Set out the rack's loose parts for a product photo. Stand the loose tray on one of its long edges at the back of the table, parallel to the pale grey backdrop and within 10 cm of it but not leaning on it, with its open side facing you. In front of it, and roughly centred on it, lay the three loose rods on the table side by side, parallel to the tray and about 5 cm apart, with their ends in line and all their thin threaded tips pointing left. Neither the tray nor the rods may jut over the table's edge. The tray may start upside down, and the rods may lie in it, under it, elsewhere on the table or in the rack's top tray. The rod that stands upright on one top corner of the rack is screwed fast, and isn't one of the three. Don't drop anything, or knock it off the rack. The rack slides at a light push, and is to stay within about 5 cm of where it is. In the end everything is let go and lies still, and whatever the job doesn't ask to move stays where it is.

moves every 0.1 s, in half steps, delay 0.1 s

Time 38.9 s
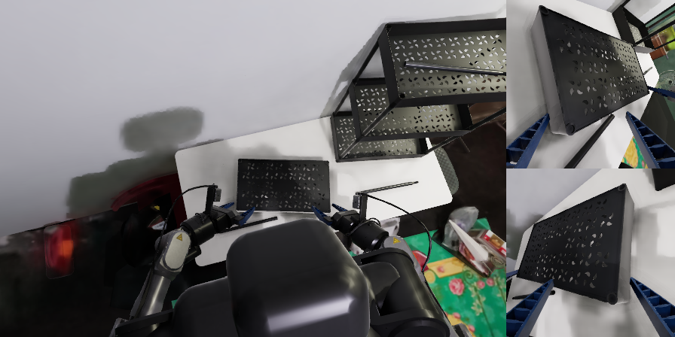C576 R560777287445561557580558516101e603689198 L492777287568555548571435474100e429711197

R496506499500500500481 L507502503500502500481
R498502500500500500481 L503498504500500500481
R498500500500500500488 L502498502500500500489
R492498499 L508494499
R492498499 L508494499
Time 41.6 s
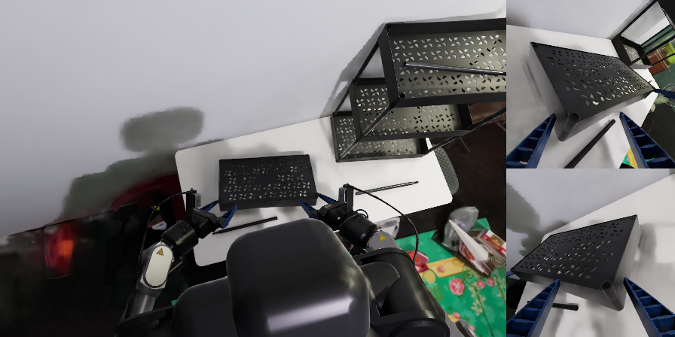C576 R546764293439553559578555531084e605689199 L478763287562548562575440473084e424705185

R467484509505494503500 L484484498504496497500
R467484509505494503500 L483482496504496499500
R467484509505494503500 L484482498506498499500
R467484509506494501500 L484486498504498499500
R467484509504494501500 L484486498504496499500
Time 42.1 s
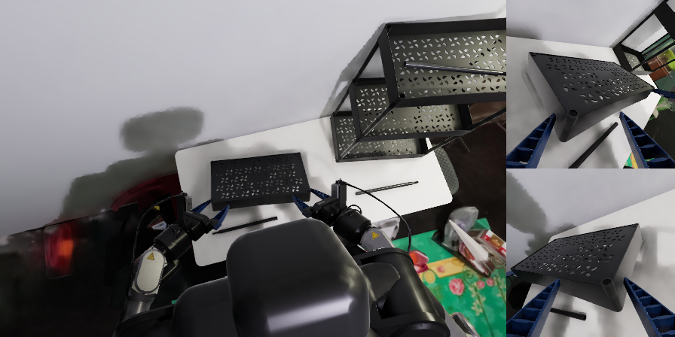C576 R540761296436550559576554536084e605690202 L472760287559546567576441473084e424703181

R467484509504494501500 L486486498
R467484509507494503500 L486486498504498499500
R477490505503496504500 L492488497
R477490505502496502500 L493488497504498497500
R473490508504494501500 L490486499506498497500
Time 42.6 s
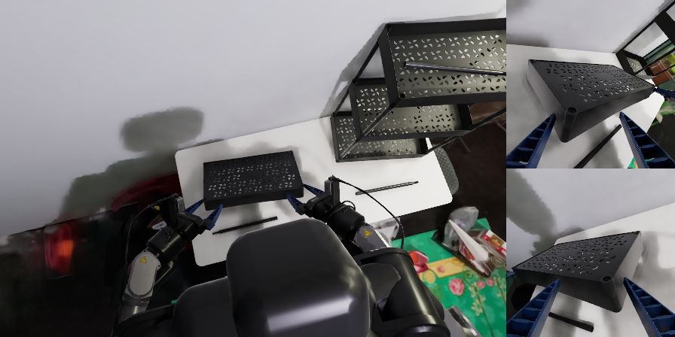C576 R534758298434548558574553541084e605692205 L466758287556544570577442474084e424701179

R467486511505494503500 L486488500504496499500
R467486511505494503500 L486488500504498499500
R467486509504494501500 L486486500504498499500
R476490503 L494490501
R479490505502496502500 L496492501504500499500
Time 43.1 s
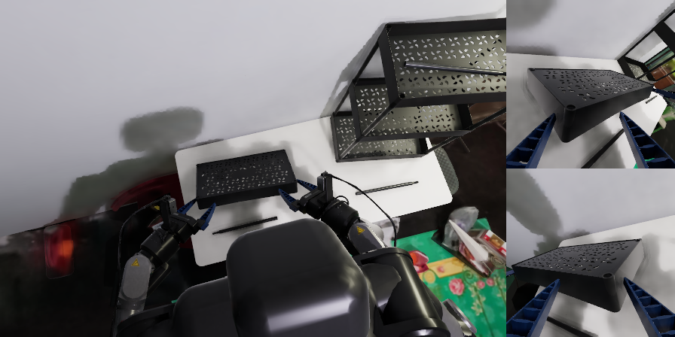C576 R528756301432545557573551546084e604695208 L461755288554541574578443475084e424700176

R477490505503496504500 L492490503504500499500
R475490508505496503500 L490490501504498499500
R477492505 L494490501
R479492507502498502500 L496492501502500498500
R479490505 L496490501504500497500
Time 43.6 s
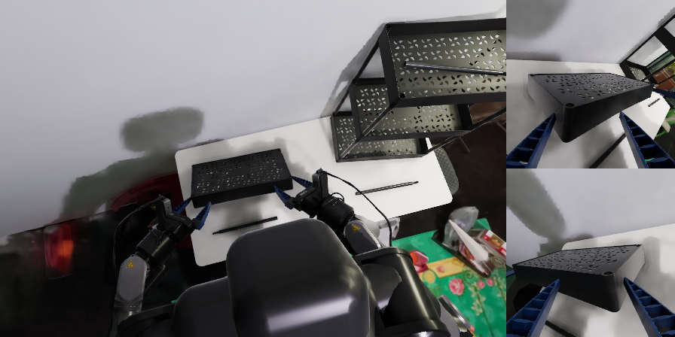C576 R524754303430543557571550549084e603697210 L458753289552539576579445475084e425700176

R480492505502496502500 L498492500
R484494502 L500496500502500500500
R486496502 L502494502
R486496500500498502500 L502494502
R486494502502496502500 L502492502502500500500
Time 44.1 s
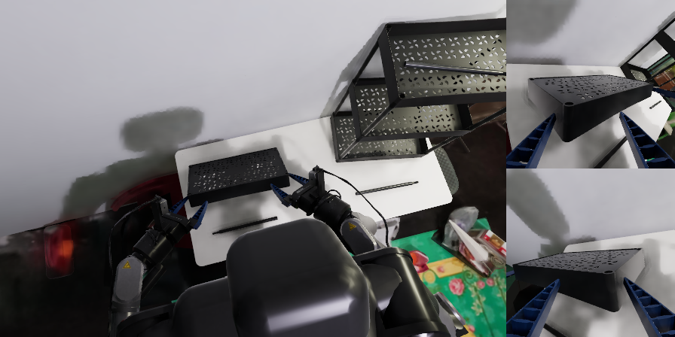C576 R522752305430542557571550551084e601699211 L455752289551538577580446475084e425700175

R486496502 L502492502
R488496502 L504492501504500497500
R488496502500498502500 L503492504
R488494502 L504496501
R488496502502498502500 L504496501502502500500
